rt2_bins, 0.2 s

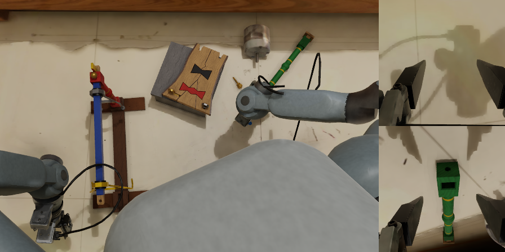R 330 -394 64, 24 -47 -85, 89 46 0, 63. L 157 434 139, -42 40 -82, 45 87 19, 58. Camera 93 13 1203, 20 -9 -98, -41 -91 0

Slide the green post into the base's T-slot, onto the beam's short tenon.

0 132 121 115 128 128 128 133 128 128 128 128 128 128 106
